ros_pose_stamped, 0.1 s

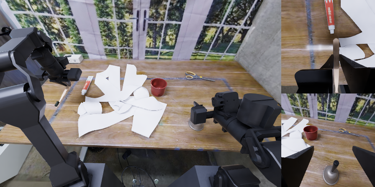R 251 -221 177, 92 10 -38, 15 -99 8, 86. L 374 403 153, 17 0 -99, 0 -100 0, 10. Camera -52 28 541, 69 2 -72, 2 -100 -1
right_pose: {position: {x: 0.2511, y: -0.2213, z: 0.1766}, orientation: {x: -0.826, y: -0.085, z: -0.558, w: 0.006}}
right_gripper: {position: 0.0860}
left_pose: {position: {x: 0.3738, y: 0.4031, z: 0.1527}, orientation: {x: 0.996, y: -0.002, z: 0.084, w: 0.001}}
left_gripper: {position: 0.0100}

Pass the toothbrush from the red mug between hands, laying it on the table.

right_pose: {position: {x: 0.2514, y: -0.2333, z: 0.1519}, orientation: {x: -0.833, y: -0.030, z: -0.553, w: 0.020}}
right_gripper: {position: 0.0858}
left_pose: {position: {x: 0.3797, y: 0.4609, z: 0.1173}, orientation: {x: 0.997, y: 0.027, z: 0.066, w: 0.003}}
left_gripper: {position: 0.0000}
